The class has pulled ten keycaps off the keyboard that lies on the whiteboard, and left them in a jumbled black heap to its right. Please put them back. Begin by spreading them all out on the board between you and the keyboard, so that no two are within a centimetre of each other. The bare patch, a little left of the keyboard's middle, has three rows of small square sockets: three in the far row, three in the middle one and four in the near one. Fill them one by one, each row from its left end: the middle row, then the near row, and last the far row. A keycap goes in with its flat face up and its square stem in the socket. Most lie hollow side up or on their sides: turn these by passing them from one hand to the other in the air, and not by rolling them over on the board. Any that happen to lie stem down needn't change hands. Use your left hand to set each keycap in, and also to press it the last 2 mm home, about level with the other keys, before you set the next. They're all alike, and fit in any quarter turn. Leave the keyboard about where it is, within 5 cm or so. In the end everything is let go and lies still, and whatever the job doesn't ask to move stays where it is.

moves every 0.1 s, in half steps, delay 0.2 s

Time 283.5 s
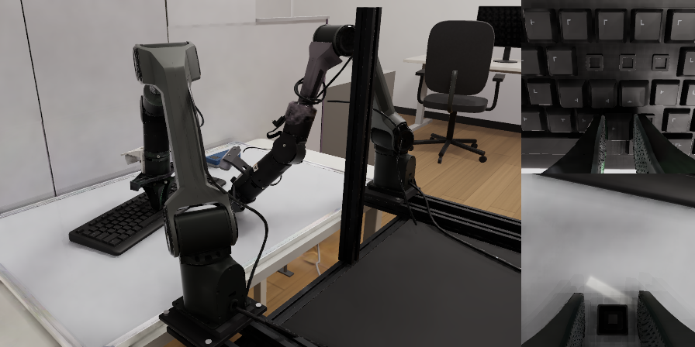C521 R473618488431571515521500598030 L437617482497600499538502592015

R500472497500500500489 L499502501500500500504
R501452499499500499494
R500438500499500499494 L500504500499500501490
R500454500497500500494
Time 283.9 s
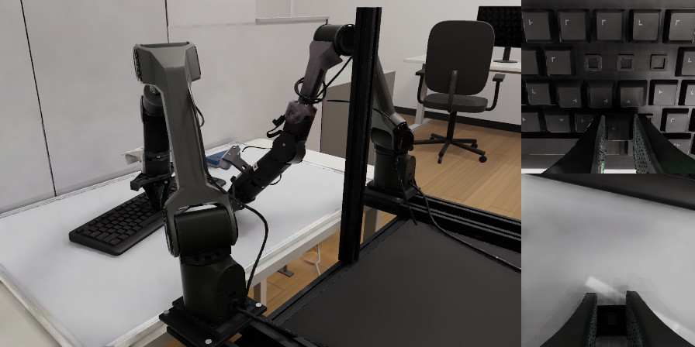C521 R473616488431571515521499598016 L437617482497600499538502592015

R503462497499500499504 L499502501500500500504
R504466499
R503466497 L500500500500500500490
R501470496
